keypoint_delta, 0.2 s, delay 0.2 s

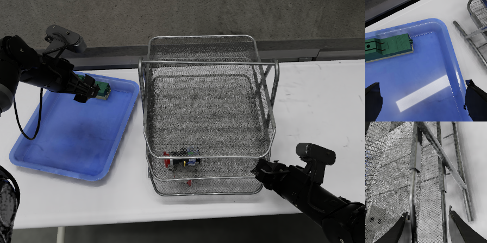R 182 633 329, -38 53 76, 84 54 4, 36. L -230 550 490, 24 84 49, 88 2 -47, 77. Camera 735, 0 82 58, 100 0 0

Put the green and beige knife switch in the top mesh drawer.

R502487481496497497489491503 L471517542499493524482491510
